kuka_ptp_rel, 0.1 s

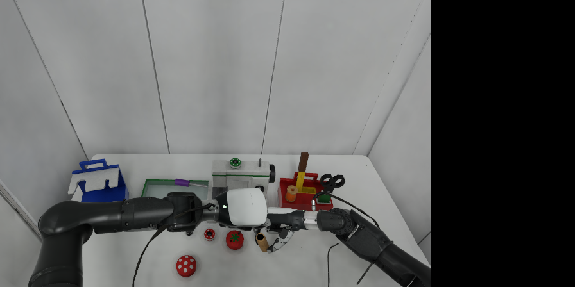R joints -41 -49 54 8 16 -2 38, 390 -131 68, -68 62 -40, 71 68 -16, 25, tips -59 129 173, -54 178 166, -41 122 106, -59 127 97, -85 124 93. L joints -70 32 -76 -13 34 -2 -11, 385 -88 184, 27 -22 -94, -1 -97 23, 7, tips -6 138 181, -6 165 177, 5 124 115, 24 130 113, 45 130 116. Camera 9 5 828, 74 1 -67, 0 -100 -1

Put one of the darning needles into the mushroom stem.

R: GRIP(0.0)
L: PTP_REL {A1 -0.02, A2 -0.16, A3 -0.01, A4 0.00, A5 0.02, A6 0.08, A7 -0.05}
L: GRIP(0.0)
